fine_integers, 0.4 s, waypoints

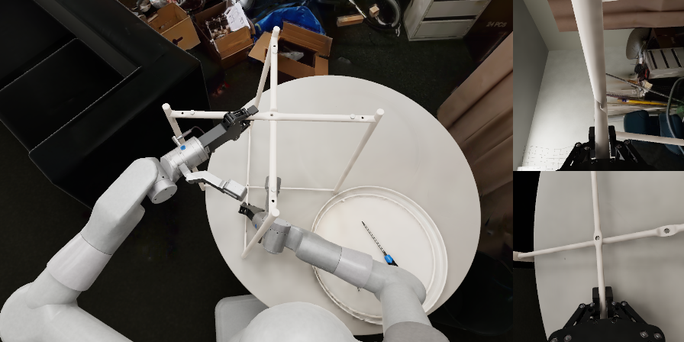R 461 47 31, 61 28 -74, -14 -88 -45, 7. L 533 15 486, 51 -86 5, 4 -3 -100, 16. Camera 128 49 1113, 39 -4 -92, -11 -99 0
46088,4659,3080,-25805,3945,-8325,719,53280,1452,48616,-4890,18685,-19436,1567

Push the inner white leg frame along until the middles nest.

45693,4817,2203,-26383,3820,-8233,0,53280,1454,48650,-4890,18685,-19436,0
